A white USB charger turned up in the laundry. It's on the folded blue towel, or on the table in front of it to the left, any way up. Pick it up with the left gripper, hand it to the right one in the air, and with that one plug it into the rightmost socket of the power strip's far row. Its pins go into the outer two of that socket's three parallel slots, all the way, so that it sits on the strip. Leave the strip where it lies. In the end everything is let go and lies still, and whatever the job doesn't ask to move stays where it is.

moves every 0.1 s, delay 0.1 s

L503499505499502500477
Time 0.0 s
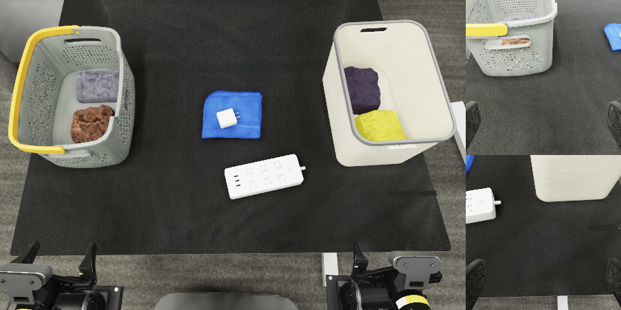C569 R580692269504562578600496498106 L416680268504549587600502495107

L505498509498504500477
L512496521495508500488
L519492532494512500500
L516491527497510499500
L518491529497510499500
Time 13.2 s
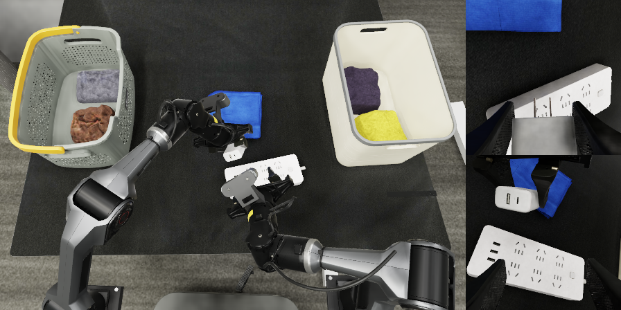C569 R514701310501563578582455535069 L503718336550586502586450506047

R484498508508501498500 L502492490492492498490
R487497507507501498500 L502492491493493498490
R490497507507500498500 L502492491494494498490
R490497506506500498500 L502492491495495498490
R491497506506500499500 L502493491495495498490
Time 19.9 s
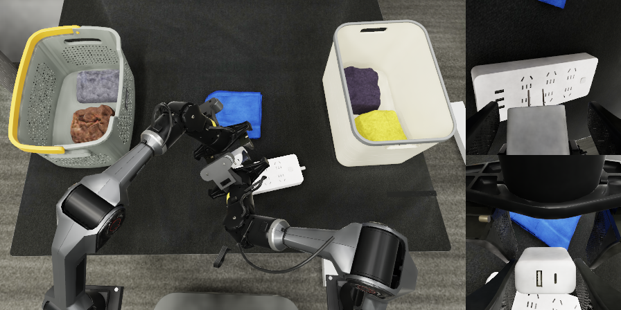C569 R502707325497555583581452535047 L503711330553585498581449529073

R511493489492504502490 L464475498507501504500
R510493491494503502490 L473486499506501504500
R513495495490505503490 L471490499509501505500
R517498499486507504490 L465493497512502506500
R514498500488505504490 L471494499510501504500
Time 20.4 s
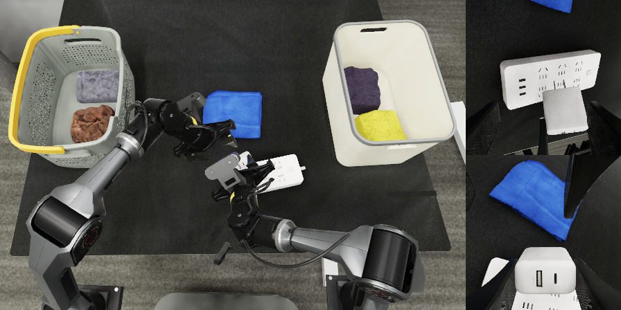C569 R506707322500563578583457535047 L492702327549587504584451522073

R514500501486505505490 L469492501513501504500
R514501501484506507490 L465491500515501505500
R509499501487504507490 L471493501512501505500
R511500501485505507490 L469491502513501505500
R513501501483506508490 L465491500515502505500
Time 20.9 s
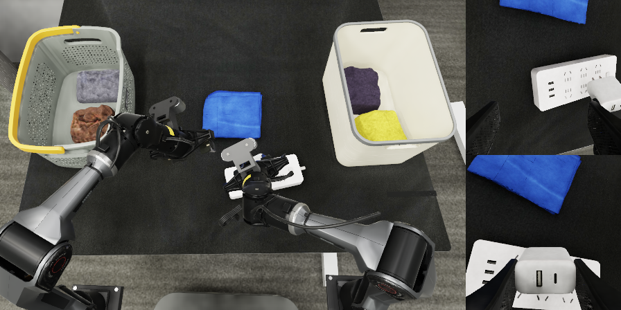C569 R514709323506577563589467533047 L479698325544588517588454511073

R508499501487504507490 L472494501512501504500
R510499501486505508490 L477494503510501504500
R513500501484506509490 L479495502509501503500
R516501502482507509490 L483496502507500502500
R517501502483506509490 L489498504505499502500
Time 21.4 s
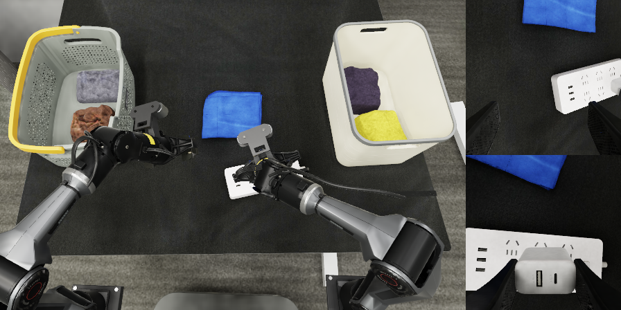C569 R521712323505590543594481529047 L469695323540588527591458502073

R512500501487504507490 L495499505503499501500
R508501500490502506490 L497500505
R505501501493502505490 L498500504
R503502502494501505490 L498500504
R503502502495501504490 L498500504
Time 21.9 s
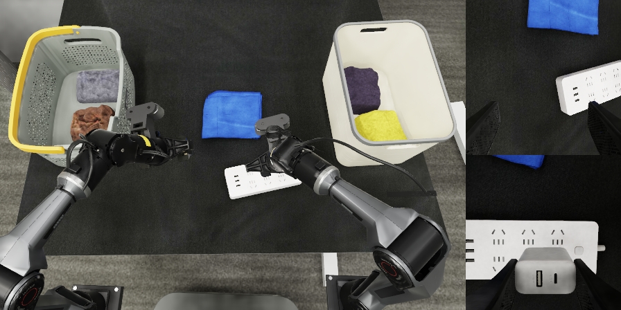C569 R528713324501596527597492524047 L467695323539587529591459501073

R501502502496500503490 L498500504
R501502502497500503490 L499500503
R501503502498500503490
R500503502498500503490
R498502502
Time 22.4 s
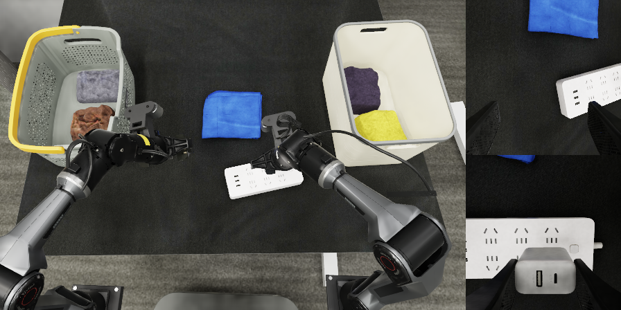C569 R530715325500597523597495522047 L467695324539587531591459501073

R496501501
R495500501
R495499501
R495499501
R496499501
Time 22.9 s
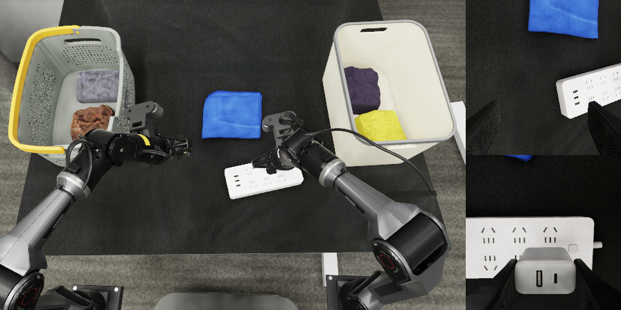C569 R531715325499598521597496522047 L467695324539587531591459501073

R496499502
R497499502
R499499501
hold
hold
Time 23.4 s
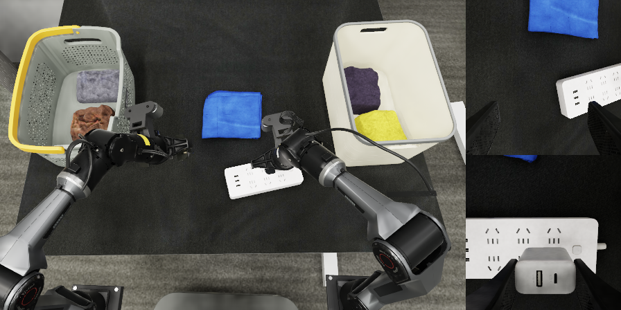C569 R530715325498598521597497523047 L467695324539587531591459501073

hold
R502503504502500501490
R505506507503500502490
R506508507503500502490
R507511503
R505511500
R504512498
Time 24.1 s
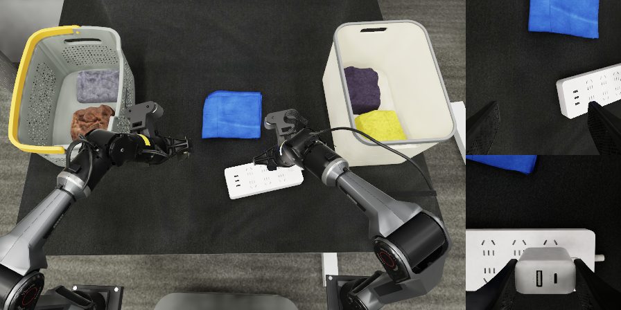C569 R531717328495597526597499522047 L467695324539587531591459501073

R503511497
R504512497
R504512497
R504510497
R503507497
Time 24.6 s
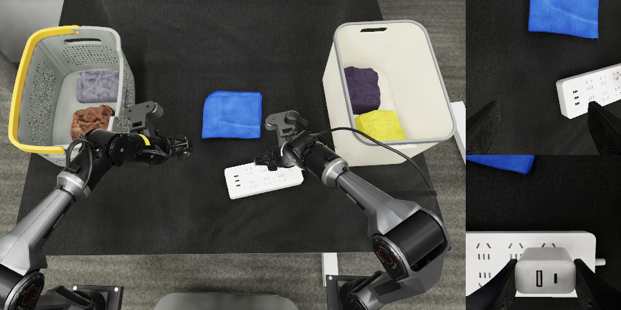C569 R531719329494596526597500522047 L467695324539587531591459501073

R503506496
R503505496
R503505496
R503505496
R502504497
R501503498
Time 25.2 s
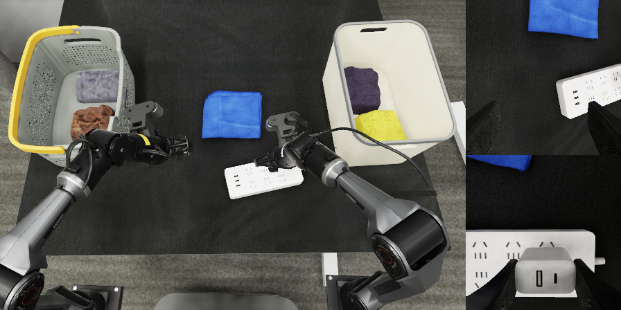C569 R532721328495597525597499523047 L467695324539587531591459501073

R500502499
hold
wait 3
R501501499
R502502499
R501502499
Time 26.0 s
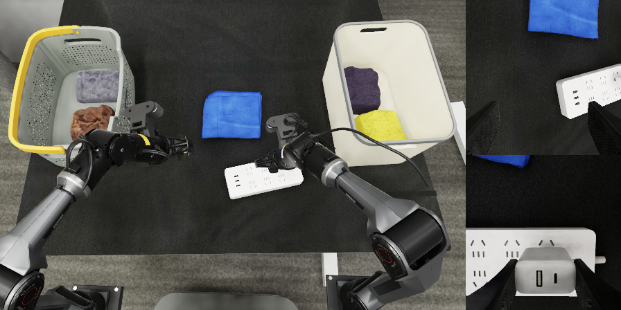C569 R532721328495597525597499523047 L467695324539587531591459501074

R501502500
R501502501
R501502501
R501504501
R501506500
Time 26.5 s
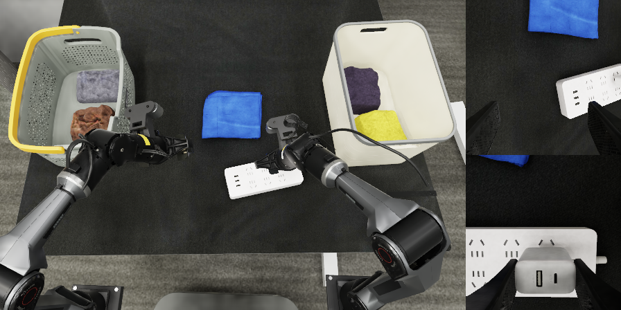C569 R532722327495597525597499523047 L467695324539587531591459501074

R501508500
R501511500
R500500500
R500500500500500500490
hold
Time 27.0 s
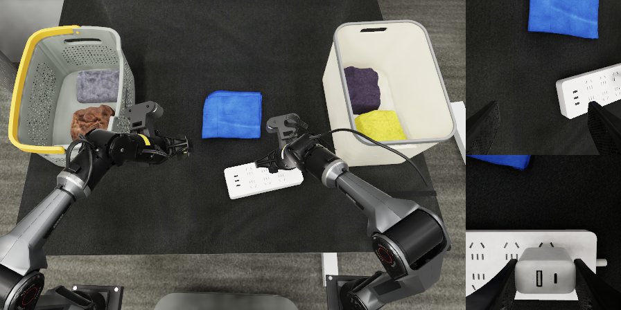C569 R532722328494596526597500523047 L467695324539587531591459501074

hold
R504494500499500499490
R508487501498500498490
R506490500
R502494500
R498497500
R497498499
R496499499
R496499499
R496499500
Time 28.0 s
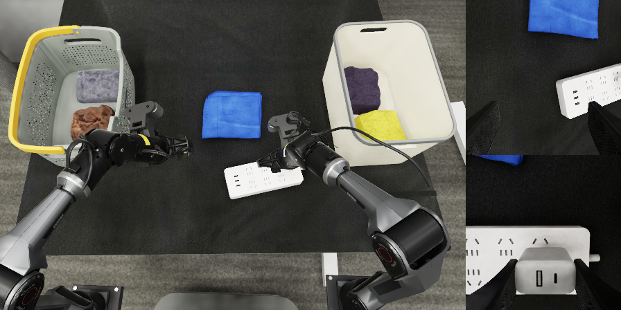C569 R534721328496597524597498523047 L467695324539587531591459501074

R498499500
R498499500
R498499500
R498499500
hold
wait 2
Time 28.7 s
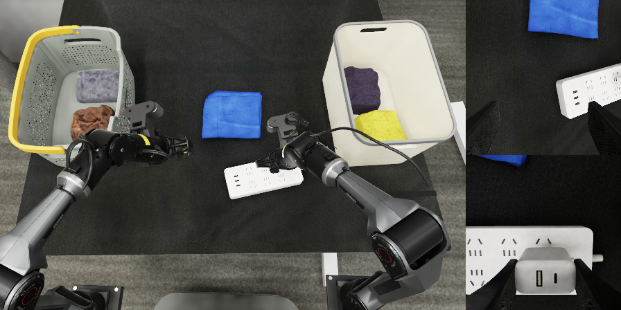C569 R533721327496597524597499523047 L467695324539587531591459501074

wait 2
R499500500
R498501501
R498502501
R499502501
R499503501
R500504500
R500505500
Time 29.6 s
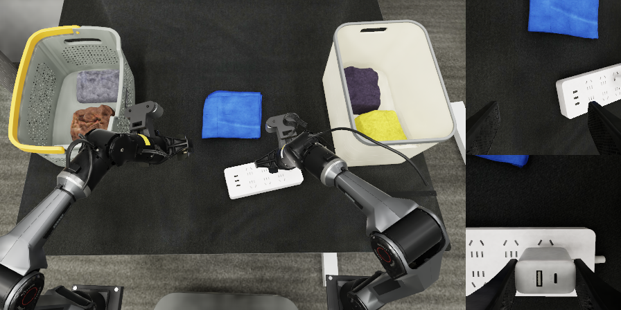C569 R532722328496597524597499523047 L467695324539587531591459501074

R500507500
R500508500
R500510500
R501510500
R500510500
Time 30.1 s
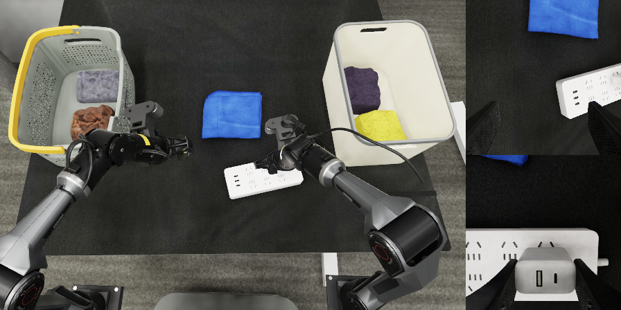C569 R532724328496597524597499523047 L467695324539587531591459501074

R500509500
R501509500
R501506500
R501504500
R501504499
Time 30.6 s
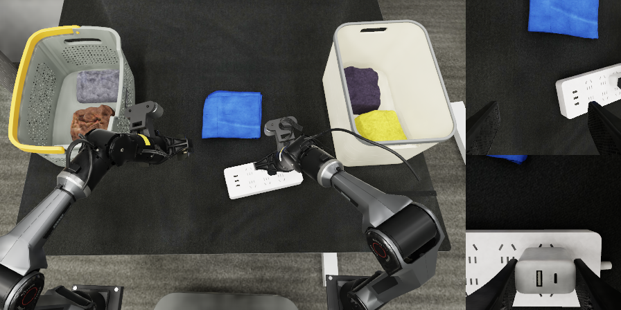C569 R532726328495597525597499523047 L467695324539587531591459501074

R500500500
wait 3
R500500500500500500529
R500500500500500500529
R500500500500500500523
hold
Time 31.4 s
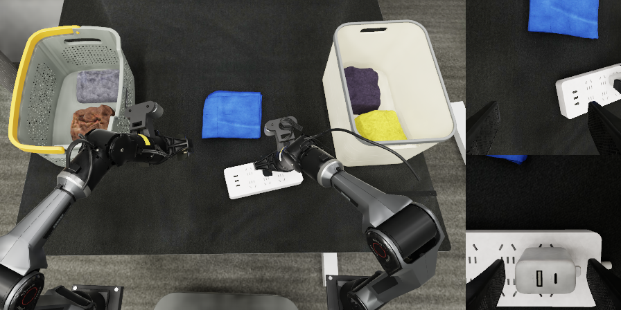C569 R532726328495597525597499523073 L467695324539587531591459501074

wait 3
R500496499
R501491498
R501478496
R501466495
R501459494
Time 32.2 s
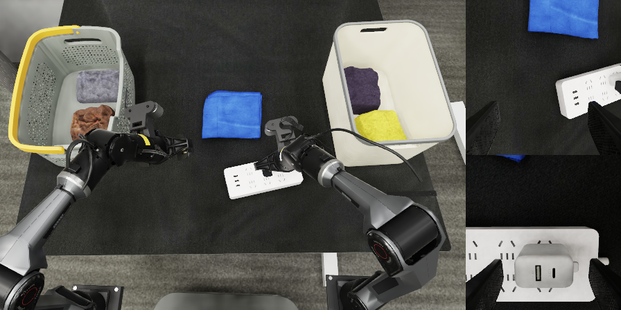C569 R533724327497597524597498523075 L467695324539587531591459501074

R501458492
R501467492
R501476493
R500486495
R499491497
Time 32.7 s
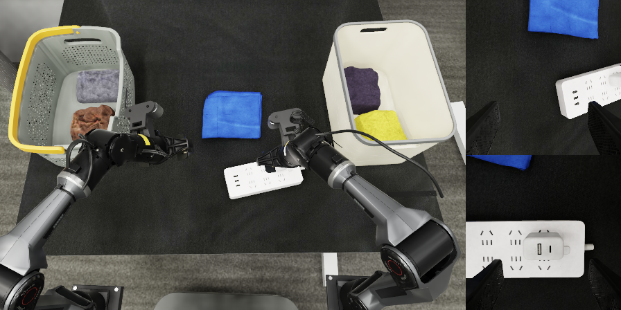C569 R533712326497597525597498522075 L467695324539587531591459501074

R499493498
R499494499
R499494499
R499494499
R499495499
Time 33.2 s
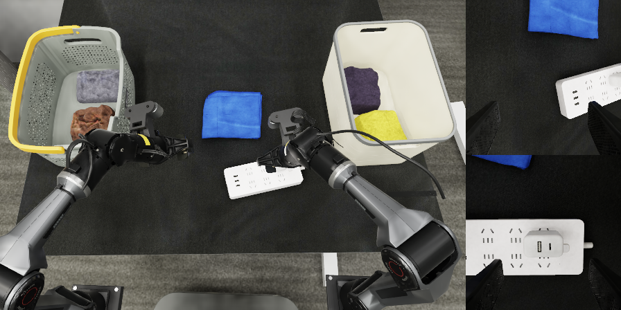C569 R533711325496597525597498523075 L467695324539587531591459501074

R499497499
hold
hold
hold
hold
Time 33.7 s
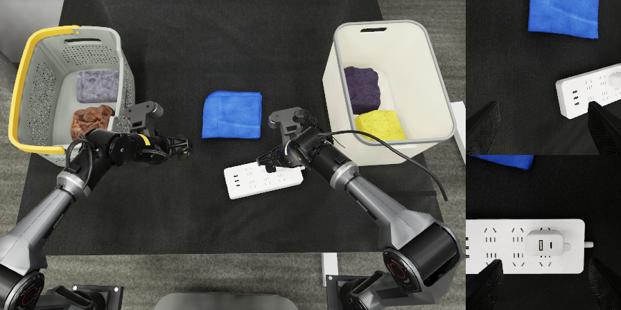C569 R533710325496597525597498523075 L467695324539587531591459501074

hold
hold
hold
hold
hold
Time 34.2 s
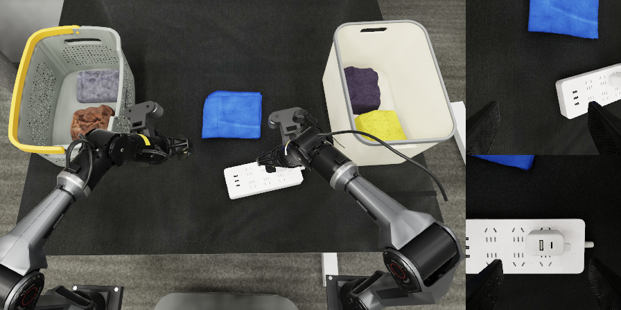C569 R533710325496597525597498523075 L467695324539587531591459501074

hold
hold
hold
hold
hold
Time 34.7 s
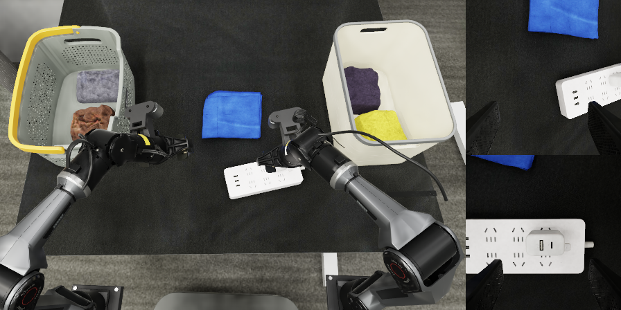C569 R533710325496597525597498523075 L467695324539587531591459501074

done
